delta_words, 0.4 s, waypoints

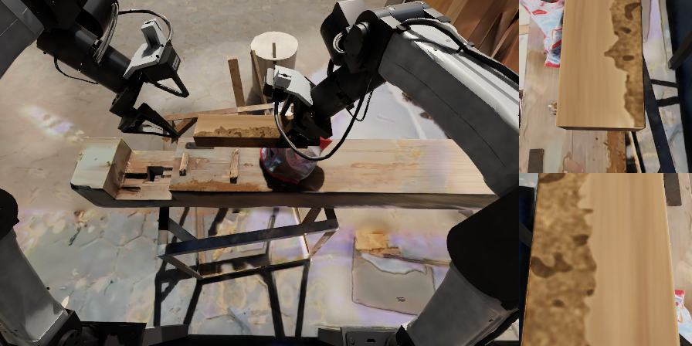R 41 374 312, -64 77 2, 6 3 100, 56. L -154 327 323, 67 75 -3, -4 -1 -100, 97. Camera 585, -1 86 50, 100 1 0

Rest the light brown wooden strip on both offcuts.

R left 3 up 2 away 2 ccw 1 tipleft 2 close 41 L open 1
